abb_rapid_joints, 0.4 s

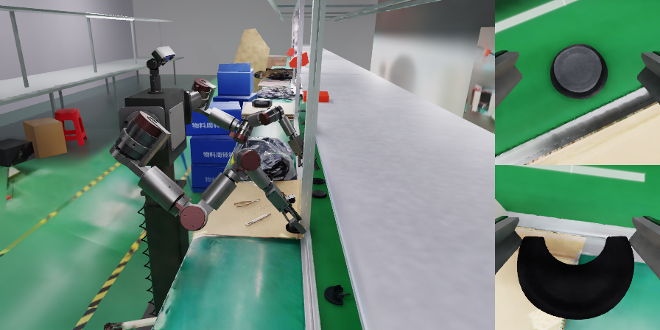R joints 140 -69 -102 -91 20 97 19, 563 -278 73, 62 8 -78, 14 -99 1, 79. L joints 24 83 -46 -65 -32 78 -29, 638 183 107, 53 -25 -81, -42 -91 0, 82. Camera 489 -1495 754, -10 93 -34, 99 11 0
T_ROB_R: MoveAbsJ [139.7,-69.2,-101.5,-90.7,20.3,96.7,19.4], vmax, fine, tool0;
T_ROB_R: g_MoveTo 78.7;
T_ROB_L: MoveAbsJ [23.8,83.2,-46.0,-64.6,-31.7,78.1,-29.3], vmax, fine, tool0;
T_ROB_L: g_MoveTo 82.4;

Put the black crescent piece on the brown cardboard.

T_ROB_R: MoveAbsJ [131.8,-69.4,-105.5,-107.1,23.0,101.5,24.7], vmax, fine, tool0;
T_ROB_R: g_MoveTo 73.2;
T_ROB_L: g_MoveTo 82.6;
